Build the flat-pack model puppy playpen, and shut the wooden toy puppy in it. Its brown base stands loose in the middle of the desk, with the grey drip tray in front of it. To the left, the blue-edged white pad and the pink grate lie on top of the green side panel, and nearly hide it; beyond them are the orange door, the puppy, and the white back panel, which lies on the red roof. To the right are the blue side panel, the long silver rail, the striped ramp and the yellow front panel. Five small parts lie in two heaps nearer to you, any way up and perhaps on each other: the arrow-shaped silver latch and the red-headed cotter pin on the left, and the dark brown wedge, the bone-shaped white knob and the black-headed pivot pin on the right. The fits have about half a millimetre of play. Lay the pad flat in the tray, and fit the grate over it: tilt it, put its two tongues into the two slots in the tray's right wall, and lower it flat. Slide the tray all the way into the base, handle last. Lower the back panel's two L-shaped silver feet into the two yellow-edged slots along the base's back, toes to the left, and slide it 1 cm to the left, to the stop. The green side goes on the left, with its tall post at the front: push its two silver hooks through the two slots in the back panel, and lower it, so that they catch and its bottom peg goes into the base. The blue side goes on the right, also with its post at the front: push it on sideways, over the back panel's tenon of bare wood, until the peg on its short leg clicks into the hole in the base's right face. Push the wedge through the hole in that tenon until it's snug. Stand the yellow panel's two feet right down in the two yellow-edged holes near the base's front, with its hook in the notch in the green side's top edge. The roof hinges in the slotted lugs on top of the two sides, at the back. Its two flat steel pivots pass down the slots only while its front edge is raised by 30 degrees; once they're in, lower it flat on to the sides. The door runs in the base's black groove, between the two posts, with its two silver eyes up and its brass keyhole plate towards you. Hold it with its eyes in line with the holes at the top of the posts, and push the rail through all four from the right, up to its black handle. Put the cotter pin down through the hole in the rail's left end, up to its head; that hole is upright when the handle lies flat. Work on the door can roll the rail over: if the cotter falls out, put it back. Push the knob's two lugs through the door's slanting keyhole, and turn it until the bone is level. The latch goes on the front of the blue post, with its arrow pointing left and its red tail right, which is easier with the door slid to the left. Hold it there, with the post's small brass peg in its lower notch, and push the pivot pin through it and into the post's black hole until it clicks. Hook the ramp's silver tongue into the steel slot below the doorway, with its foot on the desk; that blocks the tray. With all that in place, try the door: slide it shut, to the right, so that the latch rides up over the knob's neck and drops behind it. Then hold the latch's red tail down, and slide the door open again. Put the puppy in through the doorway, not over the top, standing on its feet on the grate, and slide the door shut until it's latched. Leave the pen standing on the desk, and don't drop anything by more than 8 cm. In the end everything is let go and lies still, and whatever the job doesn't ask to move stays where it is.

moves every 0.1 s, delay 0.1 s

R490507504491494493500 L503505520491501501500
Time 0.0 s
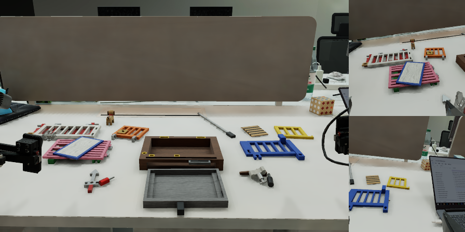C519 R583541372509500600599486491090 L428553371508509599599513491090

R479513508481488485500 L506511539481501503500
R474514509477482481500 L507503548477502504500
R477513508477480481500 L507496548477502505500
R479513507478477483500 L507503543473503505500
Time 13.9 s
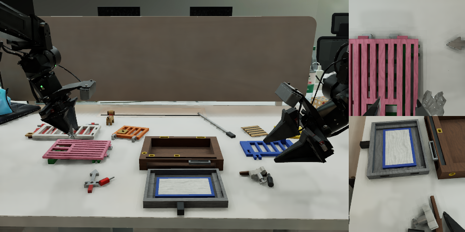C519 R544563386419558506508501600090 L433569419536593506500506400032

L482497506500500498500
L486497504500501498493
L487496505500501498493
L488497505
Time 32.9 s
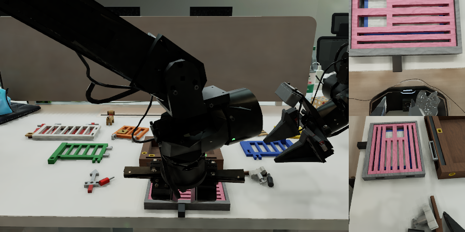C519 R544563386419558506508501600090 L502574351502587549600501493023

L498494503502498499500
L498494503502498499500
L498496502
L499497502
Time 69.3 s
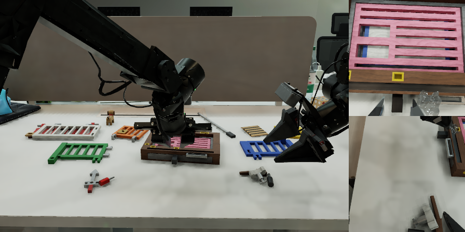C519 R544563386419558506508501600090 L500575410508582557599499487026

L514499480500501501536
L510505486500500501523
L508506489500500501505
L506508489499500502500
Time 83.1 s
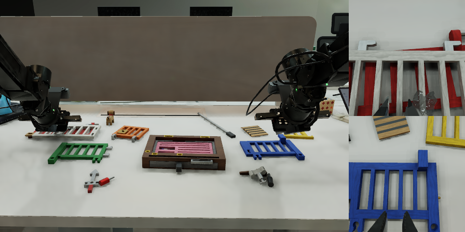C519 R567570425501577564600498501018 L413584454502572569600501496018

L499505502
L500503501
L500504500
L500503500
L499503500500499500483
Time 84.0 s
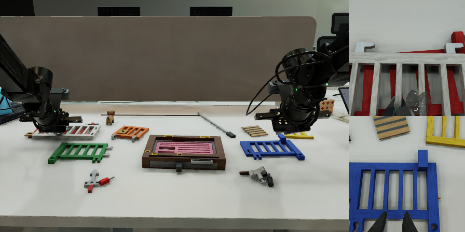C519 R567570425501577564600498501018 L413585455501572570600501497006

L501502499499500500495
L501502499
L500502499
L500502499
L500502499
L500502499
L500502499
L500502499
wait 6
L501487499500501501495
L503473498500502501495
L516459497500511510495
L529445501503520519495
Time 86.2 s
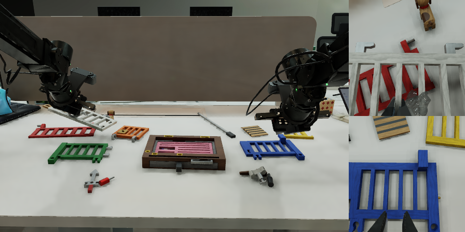C519 R567570425501577564600498501018 L426570453502576565592525468006

L528464498505530527495
L529466497505531527495
L529468497506531527495
L529470497506531527495
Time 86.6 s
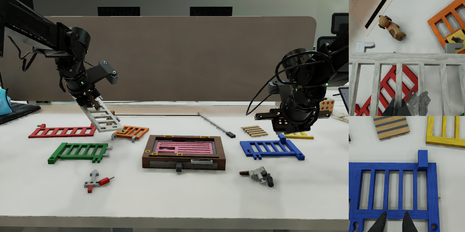C519 R567570425501577564600498501018 L436563451501577563562549439006

L529471497506530527495
L529472497506530527495
L530475496506531526495
L530478496506531526495
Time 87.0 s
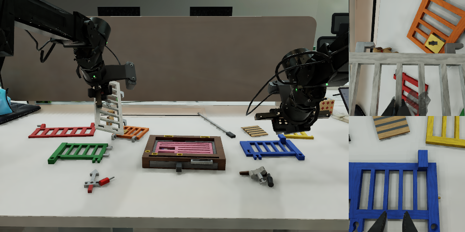C519 R567570425501577564600498501018 L447557450500577564516563424006

L531480495506531526495
L533481495506530526495
L534484494506530527495
L535486494506531527495
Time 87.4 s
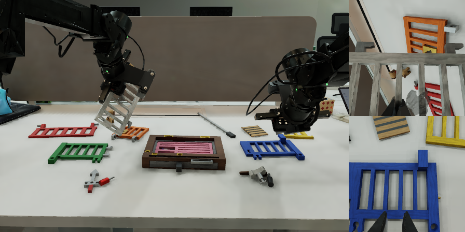C519 R567570425501577564600498501018 L459553448501576565467561428006

L537488493506531526495
L538488493507530526495
L541490492507530526495
L544491491507530526495
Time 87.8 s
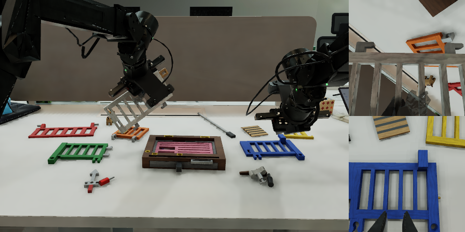C519 R567570425501577564600498501018 L476552444502575566421542455006

L547494489507529525495
L549495488507527524495
L547496489506523521495
L543497490506519517495
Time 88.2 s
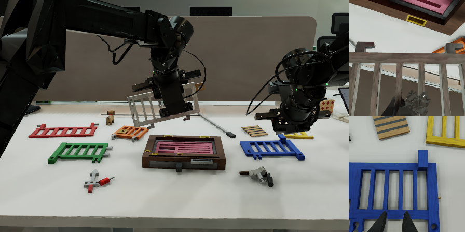C519 R567570425501577564600498501018 L493553440503573568403518484006

L532500494504514512495
L524501499502510508495
L512501505499505504495
L502503510497501502495
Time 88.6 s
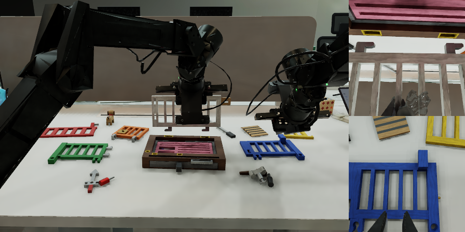C519 R567570425501577564600498501018 L509557437504574567400500506006

L499502508
L499502504
L501496503
L503491503503501498495
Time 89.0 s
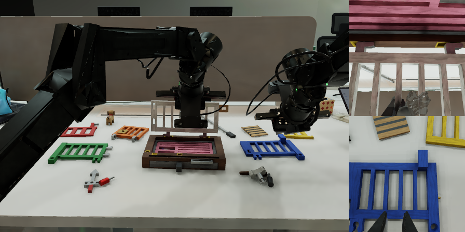C519 R567570425501577564600498501018 L507562439501577564400498505006

L503490502502501498495
L502490501
L502490502
L502490502502501498495
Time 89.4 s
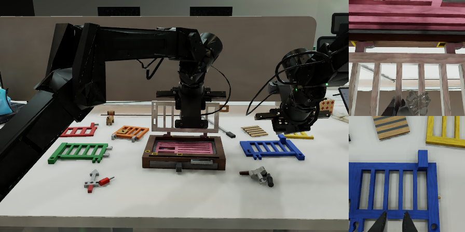C519 R567570425501577564600498501018 L508562439502577564400498505006

L502490502
L501491502
L500492502
L500495501
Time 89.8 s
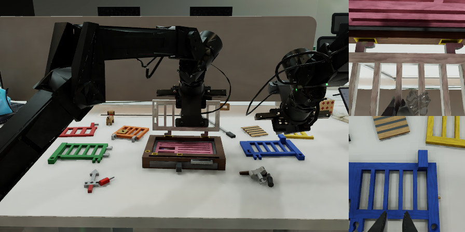C519 R567570425501577564600498501018 L508561440503576565400499506006

hold
hold
hold
hold
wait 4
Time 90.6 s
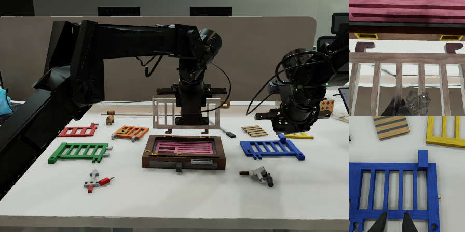C519 R567570425501577564600498501018 L508560440504575566400500506006

L500501500500500501495
L500503500
L500505499500501500495
L501507499
L502504499
L501501500
L500501500
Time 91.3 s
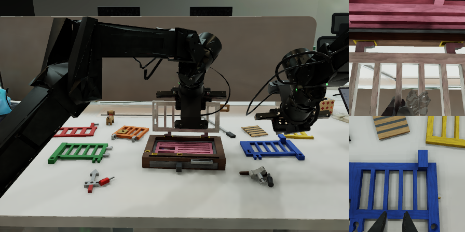C519 R567570425501577564600498501018 L508562439504576565400499506006

L501501500
L502501500500502500495
L502501500
L503501499500500500495
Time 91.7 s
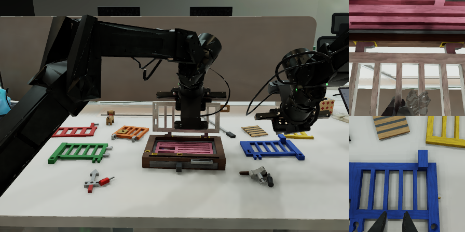C519 R567570425501577564600498501018 L508562439504575566400499507006

L501502500
L499502500500498500495
L498503501
L497504501500500500495
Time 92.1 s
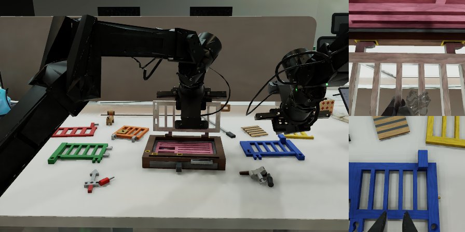C519 R567570425501577564600498501018 L508562439504575566400499507006

L499504500
L501503500
L502503499
L502504499
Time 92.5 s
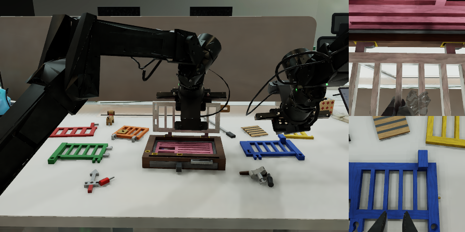C519 R567570425501577564600498501018 L508562439505575566400499508006

L501505498502500500495
L501506497505500500495
L501507497506500500495
L501508497506500500495
L501509496506500500495
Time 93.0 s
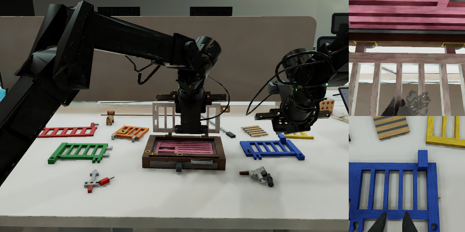C519 R567570425501577564600498501018 L508562439505570571400500507006

L502510496506500500495
L501509497503501500495
L501503498
hold
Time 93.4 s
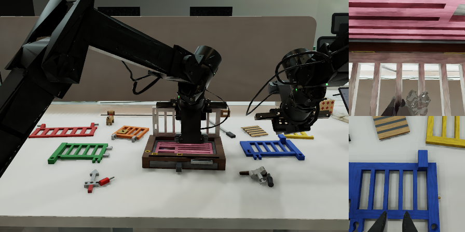C519 R567570425501577564600498501018 L508565437505565576400500507006

hold
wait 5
L501500499500500500514
L501501499500500500508
L501501500500500500505
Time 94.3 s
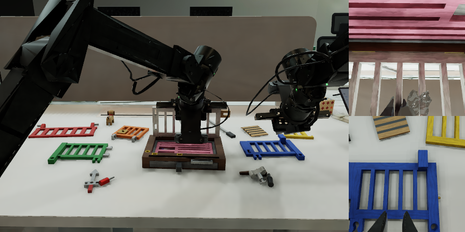C519 R567570425501577564600498501018 L508565437505565576400499507008

L498501501
L494501502
L492501503
L492500503
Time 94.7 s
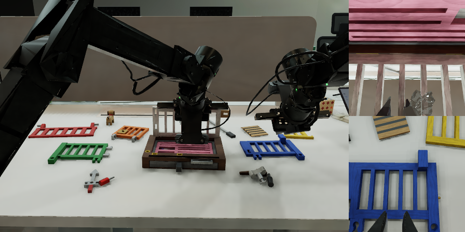C519 R567570425501577564600498501018 L509565436506566575400499508014

L492499503
L492499502
L492499502
L497499502
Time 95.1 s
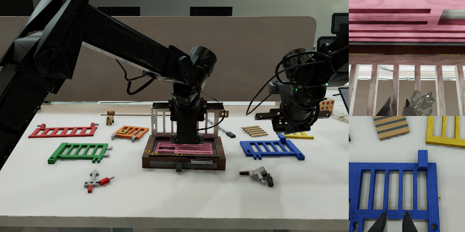C519 R567570425501577564600498501018 L506565437506566575400499508014

L503499501
L504499501
L502501501
L500504500
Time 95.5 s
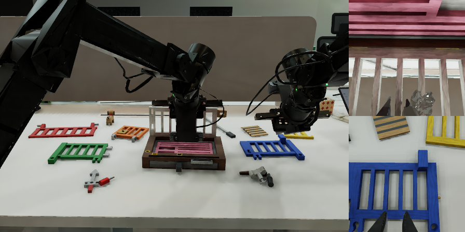C519 R567570425501577564600498501018 L506564437506565576400500508014

L499505501
L499504501
L499504501
L499502501
hold
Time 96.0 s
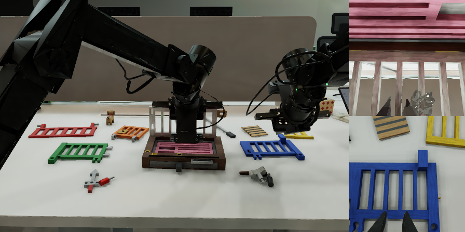C519 R567570425501577564600498501018 L506565437506565576400499508014

hold
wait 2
L499493491
L498485482
L488479477499494495500
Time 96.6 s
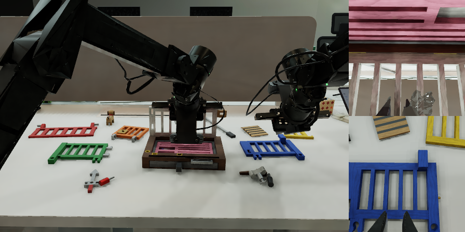C519 R567570425501577564600498501018 L506565436505566575400499507014

L478477479498489489500
L467485486496480481500
L461492492494474476500
L463497494493472472500
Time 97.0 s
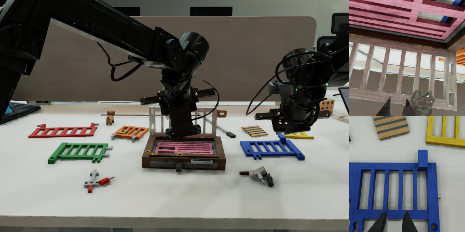C519 R567570425501577564600498501018 L497558428502567574401514490014

L468499493494471471500
L472499494494471471500
L474500494494471472500
L475501494495470472500
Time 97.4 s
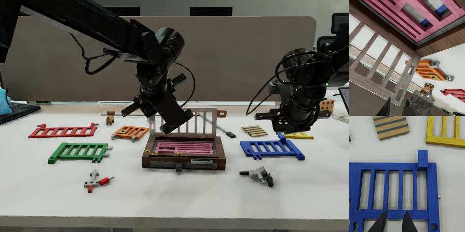C519 R567570425501577564600498501018 L484558426499571570422543455014

L475501494495469472500
L476502494495469472500
L477502494495469472500
L477503494496469473500
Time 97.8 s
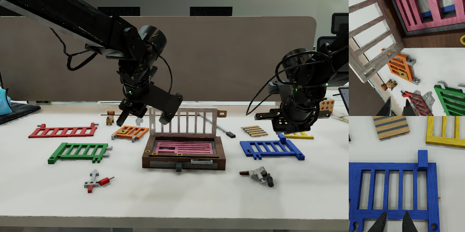C519 R567570425501577564600498501018 L474559424496575566462560430014

L477503494496469473500
L477503494496468474500
L477504494496468474500
L477505494496468474500
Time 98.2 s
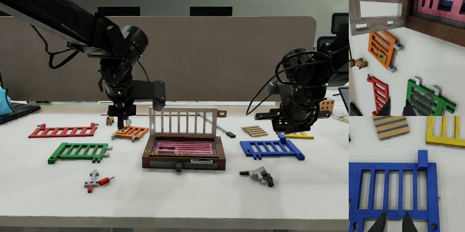C519 R567570425501577564600498501018 L466560422495578562505562422014

L477506494497468474500
L477506495497467474500
L477506495497467475500
L476506495498467475500
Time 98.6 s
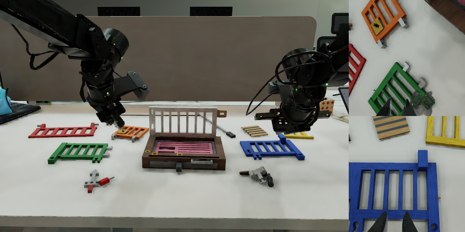C519 R567570425501577564600498501018 L455563419494582557559549435014

L475507494498467475500
L473509495498466475500
L471509496498466476500
L466513495498466476500
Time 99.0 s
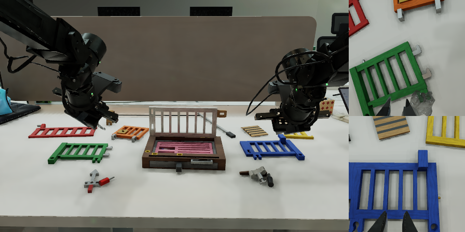C519 R567570425501577564600498501018 L445567416495585552591526467014

L462515494499467477500
L476510496500479485500
L493502500501491492500
L504497501501499496500
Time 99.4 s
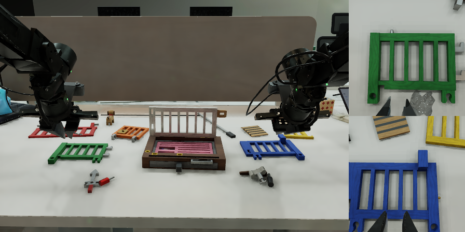C519 R567570425501577564600498501018 L433572414495587549600505501014

L503498500
L502498500
L502498500
L501498500
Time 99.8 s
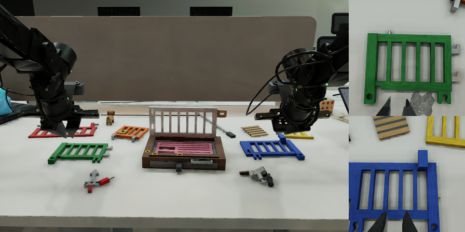C519 R567570425501577564600498501018 L434572414497587549600503502014

hold
hold
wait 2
L500513507
L500522513
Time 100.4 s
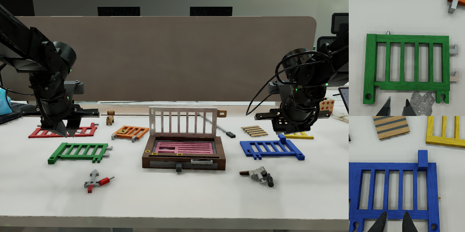C519 R567570425501577564600498501018 L435571415497587550600502502014

L501523512499501501500
L500519511
L499516511
L499515510
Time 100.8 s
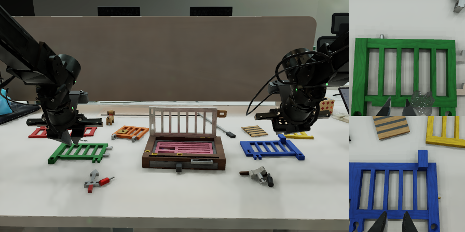C519 R567570425501577564600498501018 L435578418498587549600502501014

L499510507
L500508507
L499507506
L499508506
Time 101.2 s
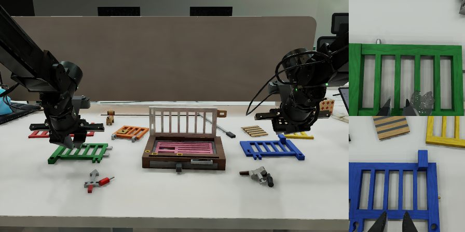C519 R567570425501577564600498501018 L435582421497587549600502501014

L499509505
L499507504
L499506504
L499507505
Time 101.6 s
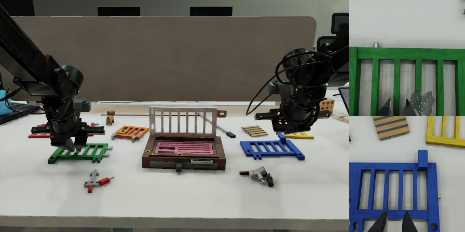C519 R567570425501577564600498501018 L435585422497587549600502501014

L499506504
L499504502
L499502501
L500502501
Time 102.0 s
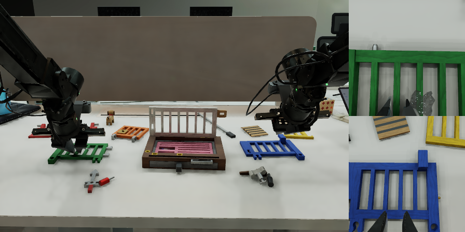C519 R567570425501577564600498501018 L435586423497587549600502501014

L500502501
L500502501500501500487
L500501501500501500487
L500501500500500500495
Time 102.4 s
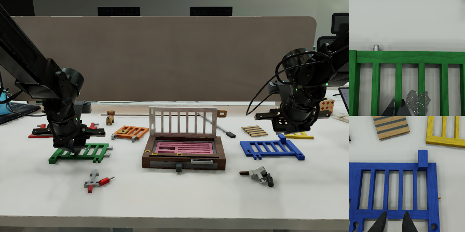C519 R567570425501577564600498501018 L435586423498587549600502501006

L499501500500500500495
L499501500500500500495
L500500500
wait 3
L502486499499500499495
L504472498499499497495
L517459494496493486495
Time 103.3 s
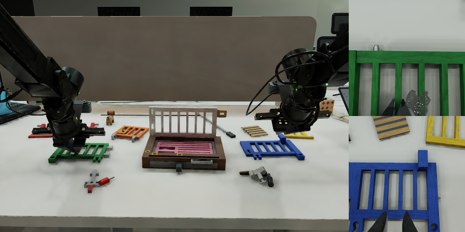C519 R567570425501577564600498501018 L435584423498588548600502501006

L529454489492488476495
L533461485486483470495
L532469483483481468495
L529477484480480469495
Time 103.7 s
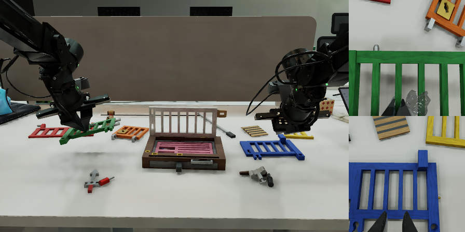C519 R567570425501577564600498501018 L443570422514589544597479513006

L528481485478480469495
L526484486476480471495
L525485486474480472495
L525487487473481473495
